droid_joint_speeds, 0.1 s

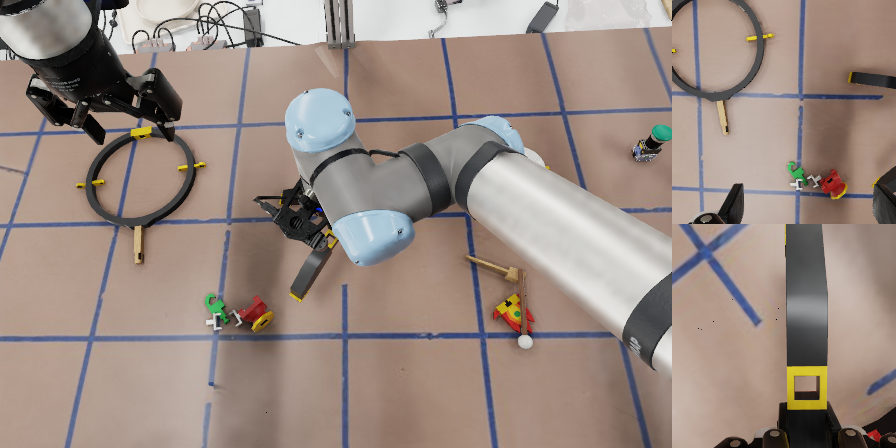R joints 116 -70 99 -120 -91 -119, 480 2 116, 0 -1 -100, 58 82 -1, 25. L joints -90 -92 -84 -94 91 -1, 507 246 364, 0 2 -100, 2 -100 -2, 87. Camera 188 -38 806, 40 6 -92, 0 -100 -7

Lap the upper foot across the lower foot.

[-0.08, 0.36, -0.51, 0.16, 0.00, -0.74, 1.00, -0.29, 0.13, -0.51, 0.41, 0.32, -0.62, 0.30]
